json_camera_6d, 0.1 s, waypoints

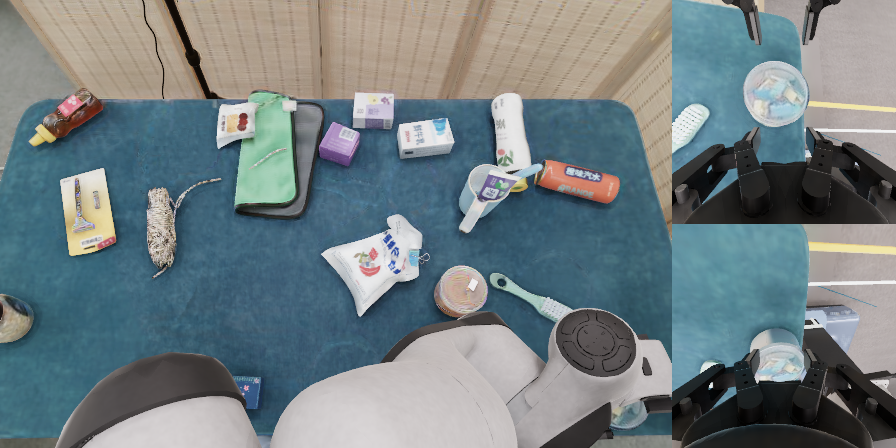R 529 265 679, -35 49 80, 0 85 -52, 55. L 391 268 684, 42 47 78, 0 86 -52, 55. Camera 834, 0 -37 -93
{"right": {"position": [0.529, 0.265, 0.679], "rotation": [0.938, 0.183, 0.293, -0.002, 0.851, -0.525], "gripper": 0.055}, "left": {"position": [0.391, 0.268, 0.684], "rotation": [0.908, -0.218, -0.357, 0.002, 0.856, -0.517], "gripper": 0.055}}

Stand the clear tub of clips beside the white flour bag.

{"right": {"position": [0.530, 0.266, 0.685], "rotation": [0.939, 0.182, 0.291, -0.004, 0.853, -0.521], "gripper": 0.055}, "left": {"position": [0.393, 0.268, 0.686], "rotation": [0.907, -0.217, -0.360, 0.000, 0.856, -0.516], "gripper": 0.055}}
